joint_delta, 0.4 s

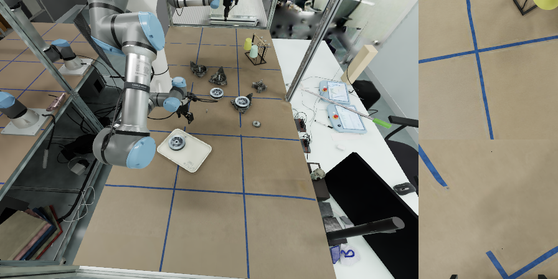R joints 14 -101 129 -76 98 24, 205 -347 79, 0 -1 -100, 82 -57 1, 88. L joints -90 -87 -104 -82 -135 7, 476 779 256, 1 1 -100, -18 -98 -1, 87. Camera 406 -1131 1004, -2 57 -82, 100 5 1

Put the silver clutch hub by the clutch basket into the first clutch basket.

R398213516784429631500
